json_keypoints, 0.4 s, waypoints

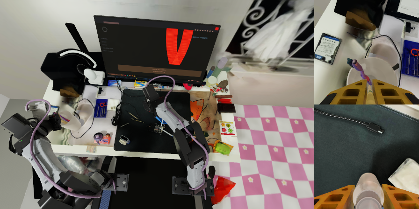R 427 25 63, 43 19 -88, 41 -91 0, 27. L 268 462 210, 71 19 -68, 29 -96 3, 5. Camera 46 -19 901, 41 1 -91, 5 -100 2
{"right": {"points": [375.8, 2.1, 168.5, 417.5, 46.6, 62.5, 437.1, 3.6, 62.7]}, "left": {"points": [183.4, 439.2, 291.4, 271.7, 450.1, 210.0, 264.4, 474.3, 209.2]}}

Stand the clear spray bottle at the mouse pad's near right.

{"right": {"points": [358.9, -8.2, 212.5, 403.0, 32.3, 107.0, 418.2, 0.0, 107.0]}, "left": {"points": [180.5, 433.5, 297.2, 274.0, 429.6, 217.3, 259.7, 481.9, 216.4]}}
